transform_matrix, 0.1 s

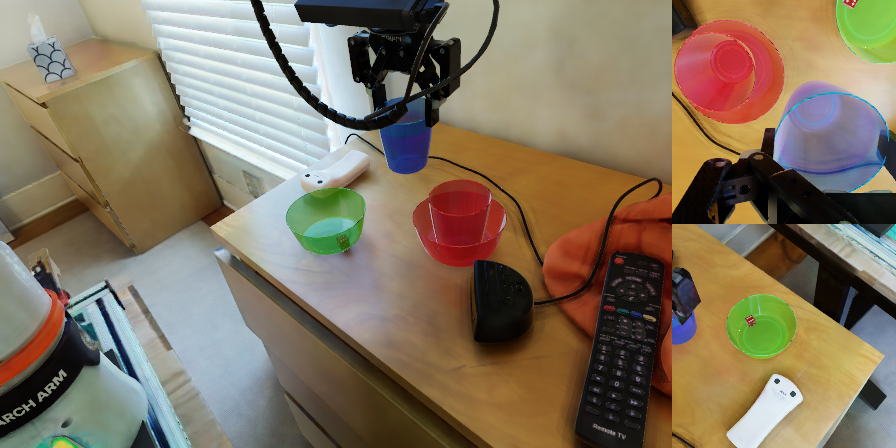R 494 7 168, 1 2 -100, -21 98 2, 76. Camera 124 -399 431, 39 69 -61, 78 -60 -17
matrix: -0.978 -0.209 0.007 0.494 -0.209 0.978 0.024 0.007 -0.011 0.022 -1.000 0.168; gripper: 0.076

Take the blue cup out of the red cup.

matrix: -0.931 -0.365 0.000 0.507 -0.365 0.931 0.003 0.028 -0.001 0.003 -1.000 0.150; gripper: 0.037
